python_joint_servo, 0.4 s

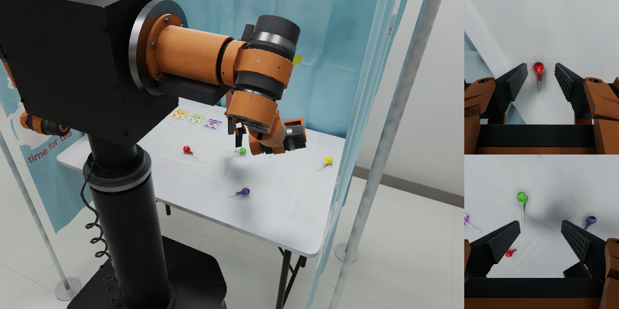R joints 137 -95 -115 -73 16 117 74, 427 -124 116, 0 0 -100, -72 -70 0, 66. L joints -93 -94 87 -114 -9 111 22, 393 387 60, 11 -21 -97, -38 -91 15, 46. Camera -544 -562 902, 71 33 -63, 43 -90 1
right.servo_j([2.393, -1.662, -2.007, -1.274, 0.287, 2.047, 1.300])
right.gripper.move(0.066)
left.servo_j([-1.626, -1.644, 1.516, -1.986, -0.153, 1.932, 0.376])
left.gripper.move(0.046)

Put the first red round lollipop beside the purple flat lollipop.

right.servo_j([2.388, -1.655, -2.004, -1.283, 0.292, 2.050, 1.296])
right.gripper.move(0.068)
left.servo_j([-1.593, -1.643, 1.513, -1.904, -0.150, 1.823, 0.396])
